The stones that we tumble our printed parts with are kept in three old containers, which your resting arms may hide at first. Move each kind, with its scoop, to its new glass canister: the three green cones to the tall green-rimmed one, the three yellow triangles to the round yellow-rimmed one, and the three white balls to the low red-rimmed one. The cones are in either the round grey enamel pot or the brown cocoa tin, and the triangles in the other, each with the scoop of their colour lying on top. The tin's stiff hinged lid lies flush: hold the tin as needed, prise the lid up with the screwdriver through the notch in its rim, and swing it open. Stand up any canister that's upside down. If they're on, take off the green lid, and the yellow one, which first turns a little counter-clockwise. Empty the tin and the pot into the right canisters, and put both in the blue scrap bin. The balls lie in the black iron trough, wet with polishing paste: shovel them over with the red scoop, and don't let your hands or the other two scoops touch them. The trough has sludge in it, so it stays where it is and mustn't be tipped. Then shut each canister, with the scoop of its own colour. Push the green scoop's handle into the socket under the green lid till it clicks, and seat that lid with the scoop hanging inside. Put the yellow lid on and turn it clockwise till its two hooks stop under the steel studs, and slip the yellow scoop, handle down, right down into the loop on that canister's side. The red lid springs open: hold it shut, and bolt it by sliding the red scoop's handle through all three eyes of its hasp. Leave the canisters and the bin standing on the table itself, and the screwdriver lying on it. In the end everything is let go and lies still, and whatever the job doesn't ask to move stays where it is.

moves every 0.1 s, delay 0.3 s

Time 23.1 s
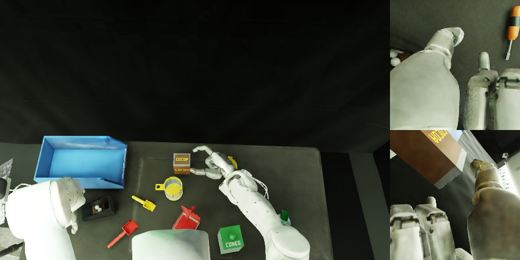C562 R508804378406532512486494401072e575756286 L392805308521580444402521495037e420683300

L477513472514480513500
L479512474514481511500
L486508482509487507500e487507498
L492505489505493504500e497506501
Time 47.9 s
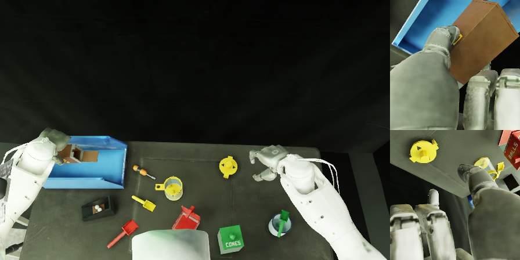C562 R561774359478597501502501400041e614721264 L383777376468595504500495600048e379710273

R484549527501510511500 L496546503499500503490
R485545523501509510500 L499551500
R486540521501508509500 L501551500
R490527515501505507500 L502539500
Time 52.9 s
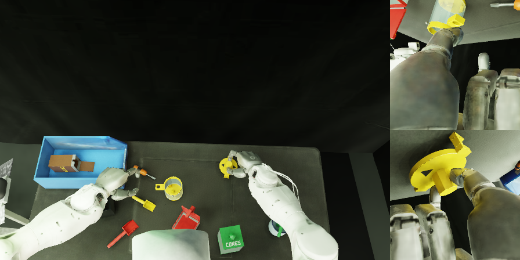C562 R544819381452586514472500404022e592744284 L455797353551584519501478597038e380722272

R490472497501496500490 L508504499
R478469491500491500490 L502501499
R465468485500486500490
R455468481501482500490
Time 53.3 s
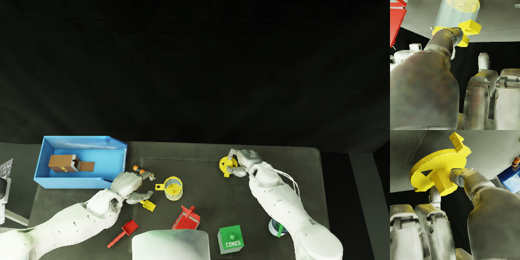C562 R542813380451586513474500403022e594741283 L465803353556580521500475597038e385728277

R450472480500480500490
R448475479500479499490
R446479478501478500490
R445482478500478500490
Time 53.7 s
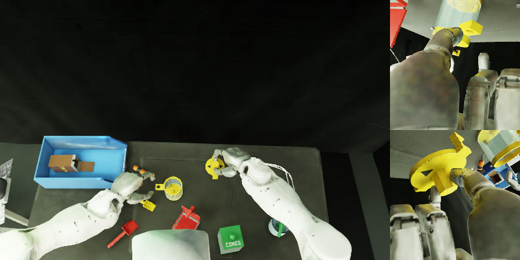C562 R526799372449586502497500400022e596736284 L466803353556580521500475597038e385728278

R445488478500478500490
R447492478500479500490
R461501483500485500490e477495517
R473507490500489500490e481498512
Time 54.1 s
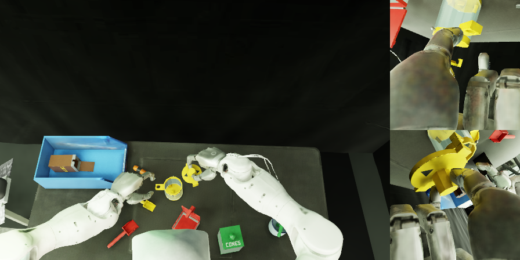C562 R502791362452586485530500405022e590733290 L466803353556580521500475597038e385728278

R487512496500495500490
R496516498
R500510500
R500502500
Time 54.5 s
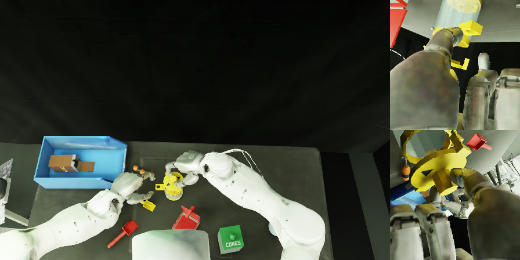C562 R488792355456586475549500413022e580733296 L466803353556580521500475597038e385728278

hold
hold
R499501500 L505506501
R499502500501501500490 L509511503
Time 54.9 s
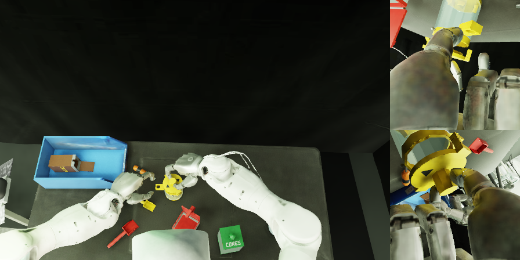C562 R487796355456586475549500413022e579734296 L466803353556580521500475597038e385729278

R499502500501502500490 L511514503
R500503500501502500490 L511515503
L510512502
L508509502
L504504501
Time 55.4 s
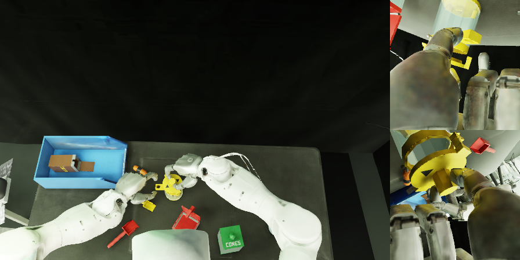C562 R487797355456587477548501412022e579735296 L469808354556580521500475597038e388731280

hold
hold
hold
R500501500
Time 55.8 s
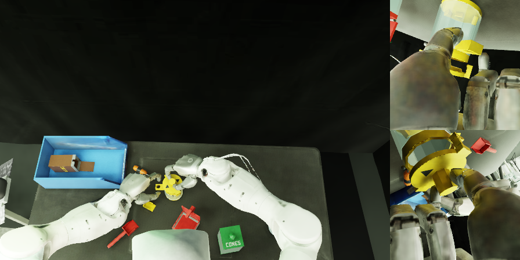C562 R487797355456587477548501412022e579735296 L471811355556580521500475597038e391734282

R500503500500501501490
R501503501
R501503501
R500503500
R499503499
R499503499
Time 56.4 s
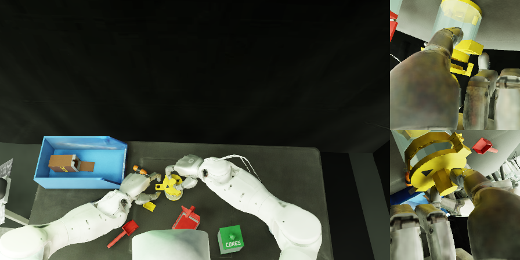C562 R487798355455586478547502412022e580736296 L471811355556580521500475597038e391734282

R500503500
R500503500
R499503499
R499503499
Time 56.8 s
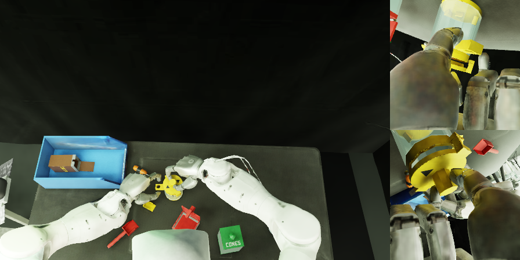C562 R487799355455586478547502412022e579736296 L471811355556580521500475597038e391734282

R500503500
R500503500
R499503500
R499503500
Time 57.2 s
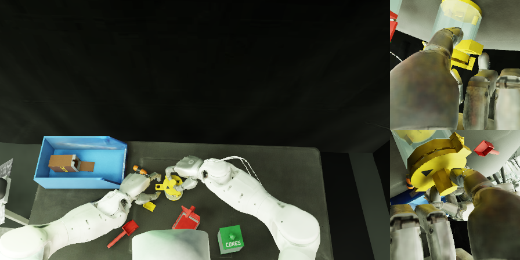C562 R487801355455586478547502411022e579737296 L471811355556580521500475597038e391734282

R500503500
R500500500
hold
hold
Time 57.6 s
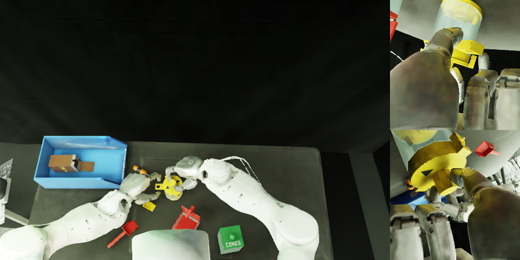C562 R487801355454586478547502412022e578737296 L471811355556580521500475597038e391734282

hold
L500500500500500500470
L500500500500500500470
L500500500500500500492
